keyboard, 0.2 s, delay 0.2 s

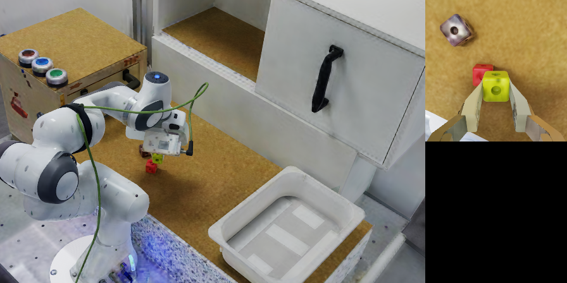R -93 1204 1291, 2 99 10, 99 -1 -12, 33. Camera 1275, 5 66 75, 100 -7 0

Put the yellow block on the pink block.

> a8 f2 w1 e1 x33
